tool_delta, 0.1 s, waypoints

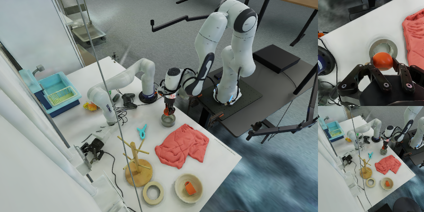R 66 937 762, -4 100 0, 34 2 -94, 52. Camera 1049, 0 76 65, 100 0 0

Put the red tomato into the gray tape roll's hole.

R499509528498504495460
